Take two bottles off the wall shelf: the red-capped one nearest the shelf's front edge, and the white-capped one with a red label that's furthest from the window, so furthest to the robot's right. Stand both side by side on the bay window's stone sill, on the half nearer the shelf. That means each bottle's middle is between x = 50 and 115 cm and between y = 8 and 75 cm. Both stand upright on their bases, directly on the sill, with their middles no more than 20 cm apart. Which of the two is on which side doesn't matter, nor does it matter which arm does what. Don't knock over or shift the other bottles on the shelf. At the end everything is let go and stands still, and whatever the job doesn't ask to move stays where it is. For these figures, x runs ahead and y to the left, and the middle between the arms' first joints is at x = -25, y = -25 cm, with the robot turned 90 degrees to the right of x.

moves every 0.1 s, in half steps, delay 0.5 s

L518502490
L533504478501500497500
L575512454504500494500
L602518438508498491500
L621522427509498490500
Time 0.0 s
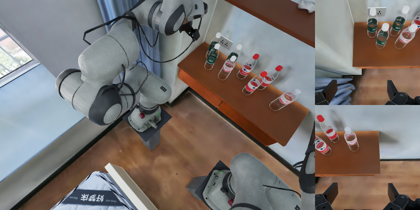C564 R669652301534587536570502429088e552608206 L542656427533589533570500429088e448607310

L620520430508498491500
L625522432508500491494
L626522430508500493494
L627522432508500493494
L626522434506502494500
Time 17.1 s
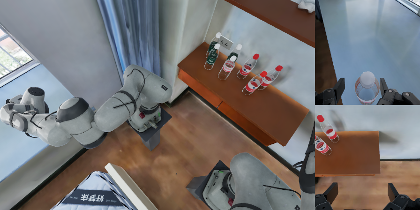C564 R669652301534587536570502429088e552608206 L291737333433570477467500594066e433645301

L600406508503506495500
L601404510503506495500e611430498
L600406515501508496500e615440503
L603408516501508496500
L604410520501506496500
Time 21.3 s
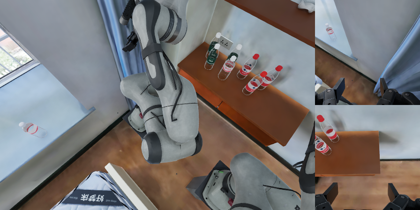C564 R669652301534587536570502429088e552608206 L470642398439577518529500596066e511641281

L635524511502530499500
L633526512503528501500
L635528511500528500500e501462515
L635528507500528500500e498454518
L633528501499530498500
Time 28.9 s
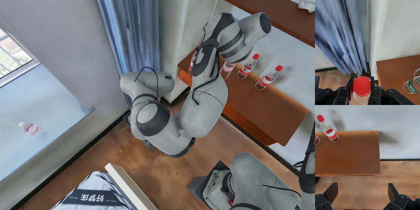C564 R669652301534587536570502429088e552608206 L557662413464579550581500559031e506623287

L420470502500484500490
L392460499499480498490
L370452495500476500490
L371456493500476500490
L370458489500476500490
L366460490500476500490
L366462486500478500490
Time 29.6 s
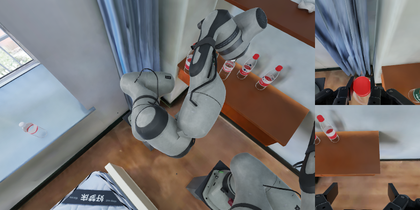C564 R669652301534587536570502429088e552608206 L542656414458578546573500568031e506625286

L368466483500478500490
L366470478500478500490
L365472476500478500490e492508496
L366478471500480500490e490504495
L367480469500480500490
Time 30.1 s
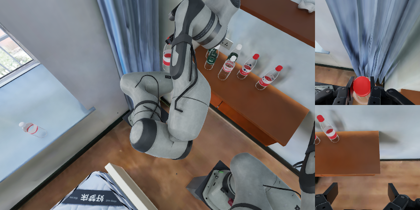C564 R669652301534587536570502429088e552608206 L507645411448578535556500583031e504632282

L368486464500482500490
L364488461499482503490
L366494459499482503490e509506501
L368500458501484502490e500502500
L372508452500488500490
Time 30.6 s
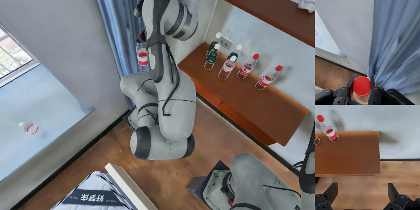C564 R669652301534587536570502429088e552608206 L472638403443579523537499593031e506635281

L373510448502488499490
L375518441501488502490
L375522441501490502490
L378534438501492502490
L380536439500494500490e520488510
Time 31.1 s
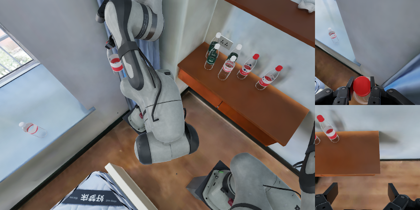C564 R669652301534587536570502429088e552608206 L437637390439579513520500598031e509638281

L385542440499496503490e522478514
L384546438499494503490
L385554442501496502490
L384560451502498499490
L383564459e452456501
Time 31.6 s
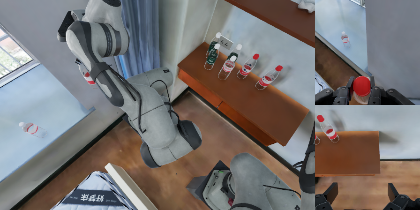C564 R669652301534587536570502429088e552608206 L405644372439579506509499600031e512639282

L383566461499498503490e446450503
L385572467
L386576475501498502490
L383584491
L382586495501498502490
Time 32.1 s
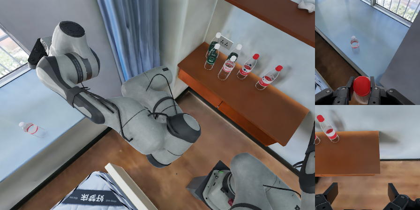C564 R669652301534587536570502429088e552608206 L376660354439579502504500600031e509634283

L386586505
L389588510501498504490
L392594518
L395596521501498504490
L400598528e385544522
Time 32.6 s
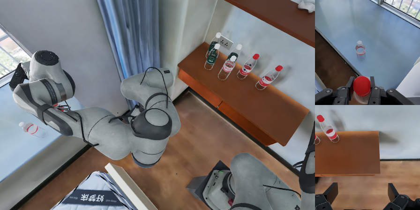C564 R669652301534587536570502429088e552608206 L348682344439579500500500600031e489629283

L403600531
L413602529503500501490
L421602529
L440590529
L454576526502500506490
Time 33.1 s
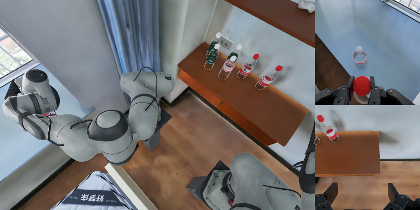C564 R669652301534587536570502429088e552608206 L322709345439579497497501600031e461637285

L473556520
L483546518
L489524518
L491508518e486492513
L497500516e489484510
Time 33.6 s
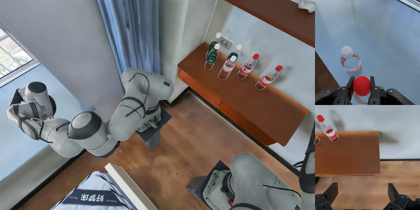C564 R669652301534587536570502429088e552608206 L305738348439579497495501600031e441652291

L499500515
L501500515
L503500514
L503500514
L502500512
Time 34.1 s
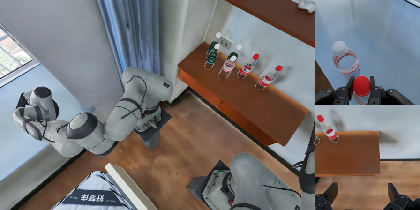C564 R669652301534587536570502429088e552608206 L302745349438578497495501600031e437657293

L501498510
L501498508
L501498504
hold
hold
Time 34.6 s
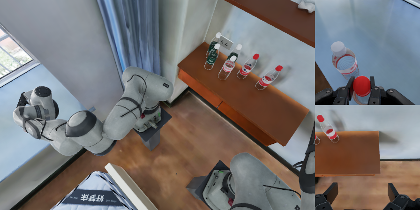C564 R669652301534587536570502429088e552608206 L302746350438578497496500600031e437656294

hold
L500498500500500500535
L500498500500500500535
L506490500500500500535
L511484496497500499527
L530462496497500499517e521458489
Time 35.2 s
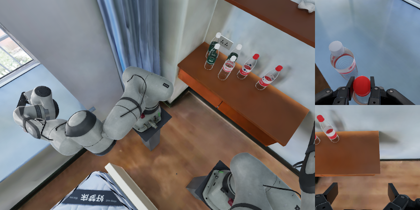C564 R669652301534587536570502429088e552608206 L303746350438578498496500600031e437656294

L544446498498500501508
L561424498
L571416497
L566424497
L554434497
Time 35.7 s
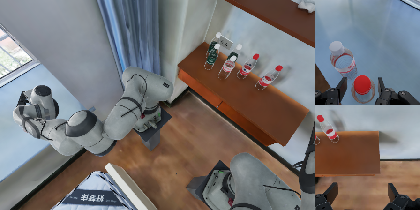C564 R669652301534587536570502429088e552608206 L305742351438579498496499600066e440652292

L534460499
L521476499
L508490497
L501496496
L499500496
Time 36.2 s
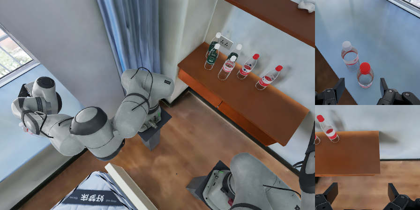C564 R669652301534587536570502429088e552608206 L320723351437578498496499600066e451638288

hold
hold
hold
hold
hold
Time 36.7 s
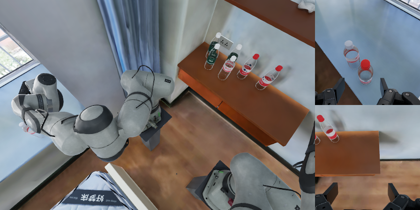C564 R669652301534587536570502429088e552608206 L323720351438578498496500600066e454634288

hold
hold
hold
hold
hold
hold
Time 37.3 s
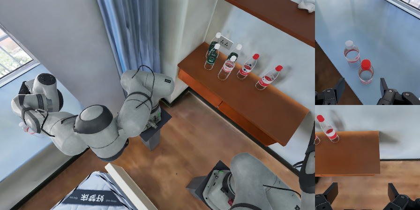C564 R669652301534587536570502429088e552608206 L323720351438578498496500600066e454634288

hold
hold
hold
